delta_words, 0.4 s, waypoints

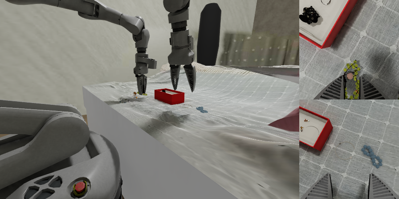R 154 107 649, 17 96 23, 81 0 -58, 73. L -47 178 909, 0 100 1, -49 1 -87, 27. Camera 221, 0 24 97, 100 0 0

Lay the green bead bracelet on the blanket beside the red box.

R right 0 tipaway 0 open 1 L right 5 up 11 away 117 tipaway 5 ccw 6 tipright 9 close 4
